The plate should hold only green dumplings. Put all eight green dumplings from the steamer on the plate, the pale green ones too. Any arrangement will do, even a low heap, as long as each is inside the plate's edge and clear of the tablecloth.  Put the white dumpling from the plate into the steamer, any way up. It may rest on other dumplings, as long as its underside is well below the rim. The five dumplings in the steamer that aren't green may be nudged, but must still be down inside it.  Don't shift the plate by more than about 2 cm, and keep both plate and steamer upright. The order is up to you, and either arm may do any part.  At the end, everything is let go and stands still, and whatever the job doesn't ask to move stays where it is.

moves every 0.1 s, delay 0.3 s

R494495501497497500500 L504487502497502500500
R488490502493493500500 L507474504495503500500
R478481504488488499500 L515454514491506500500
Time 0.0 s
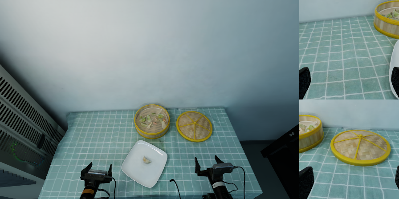C549 R570700318494527596600497507099 L431700311506535594599508491100

R472475507485484499500 L520443522489508500500
R465473511482481497500 L527440535487509500500
R460475513481480496500 L532442544485509500500
R455479515480479495500 L537453553485509501500
R451483516480480494500 L539462559485508502500
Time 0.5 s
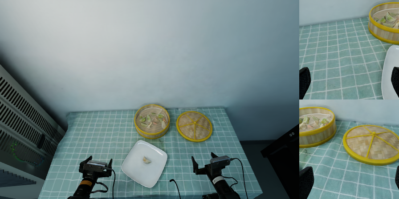C549 R563695319482541590598498521099 L434685315511544589598508484100

R447488517480480492500 L543476564485507502500
R444492516480481491500 L546485566485507502500
R440499514482481490500 L549498566486507503500
R437504511483480489500 L551507564487507504500
R435511506484481488500 L554519561487507504500
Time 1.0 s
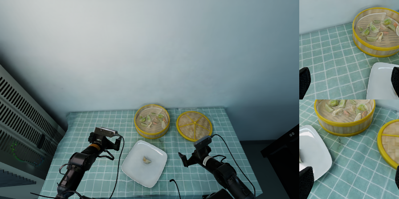C549 R543687324463566566587500549099 L449666339520561577596505471100

R435515502485482487500 L555525558488506504500
R436521495486483487500 L556535553488506504500
R438523492488483487500 L556541548488506504500
R446523489490486488500 L550543538490505504500
R454523488492488489500 L544542530491504504500
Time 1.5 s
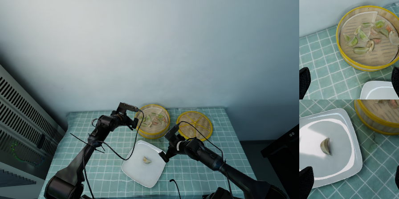C549 R516691326462585535570501572099 L469672368523576561592503462100

R467518489495491491500 L533533519493504501500
R477514492498493492500 L525525513495505499500
R489507496500496495500 L515514506497504499500
R496502499501499497500 L510506502498503499500
L506501500
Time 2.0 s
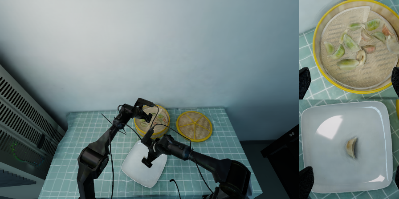C549 R496700320470594518555502584099 L486689383522584550590502456100

R500499502 L505500499
L505501499
L504502499
L504502499
L503501499
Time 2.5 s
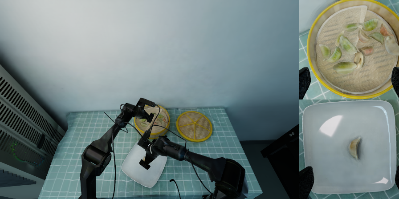C549 R494701319473595517553500585099 L488691384524585548588501453100

L502500499
hold
hold
hold
hold
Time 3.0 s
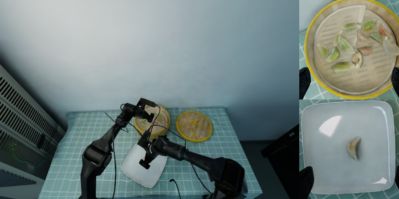C549 R494701320473595518553499585099 L488691384525585547588500453100

hold
R499507500500501500460 L497508506500495501460
R499514499499502500460 L494517512500491502460
R497525500499505499460 L489529522500480505460
R497533500499507499474 L485537529501472508465
R496537501499509499487 L483540533501467510477
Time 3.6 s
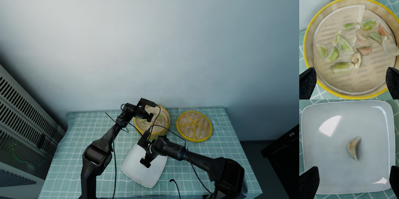C549 R494702320474595518554499584076 L489692384524585547589500454075

R496538502499509499500 L482542532501466511492
R496531503499507499500 L484534525500473508500
R497524502500505500500 L486526519500481506500
R498514501 L490512511501490503500
R499507500 L493503506502495502500
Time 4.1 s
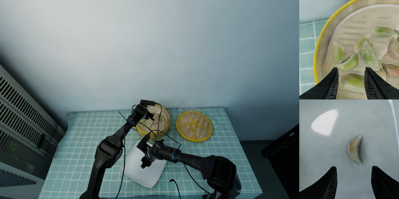C549 R493714320478596519562499578041 L484708395496587549599511490031

R500503500 L495498503502497501500
R501503499 L496497502
R501503499 L496498502
R501502499 L497498502
L497498501
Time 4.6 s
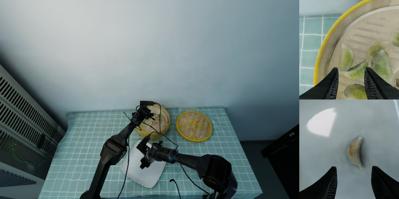C549 R492718320479596520565499576041 L482714398487587548599514501031

L498499501
hold
hold
hold
R498509502501500501500 L498508504501500500500
